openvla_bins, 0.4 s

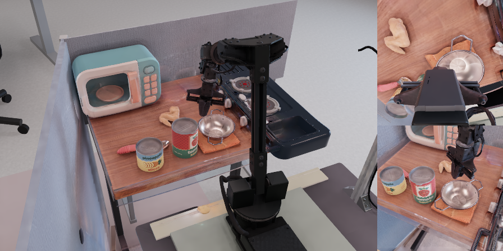R 40 -39 957, -10 79 60, 99 15 -3, 0. Camera 641, 0 -78 -63

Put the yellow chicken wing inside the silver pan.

102 114 141 131 171 152 232
